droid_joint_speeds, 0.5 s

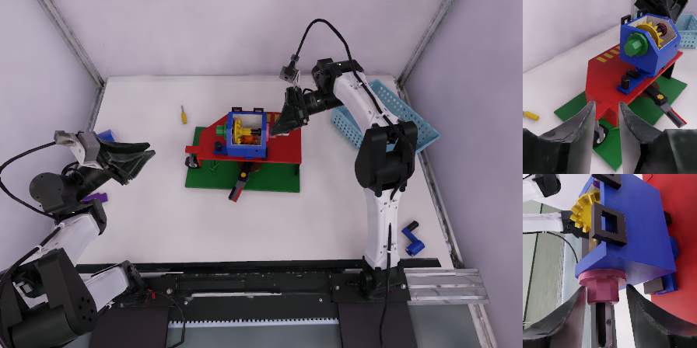R joints 12 132 121 -81 -79 -33, 371 -59 213, -21 96 -18, 55 -4 -83, 38. L joints 23 68 21 71 72 -22, 290 249 250, 62 -77 14, -78 -63 0, 20. Camera -89 -10 837, 47 -2 -88, -2 -100 1

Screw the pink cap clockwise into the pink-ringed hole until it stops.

[0.03, -0.39, -0.48, 0.63, 0.17, -0.14, 0.55, 0.00, 0.00, 0.00, 0.00, 0.00, 0.00, 0.78]
